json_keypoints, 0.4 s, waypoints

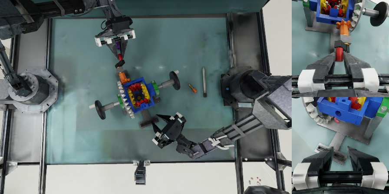R -137 -68 60, 56 60 -57, 73 -69 -1, 31. L 123 83 114, -79 -15 -60, -36 90 25, 13. Camera -161 -10 797, 16 -2 -99, -2 -100 2
{"right": {"points": [-205.0, -139.7, 127.9, -155.8, -50.2, 59.9, -119.0, -84.9, 59.7]}, "left": {"points": [217.4, 101.2, 186.0, 116.9, 97.9, 118.4, 129.0, 67.8, 110.2]}}

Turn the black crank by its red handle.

{"right": {"points": [-204.2, -141.7, 128.2, -154.9, -52.3, 60.0, -117.7, -87.8, 59.7]}, "left": {"points": [218.0, 99.1, 184.1, 118.6, 93.5, 115.7, 128.9, 68.0, 108.7]}}
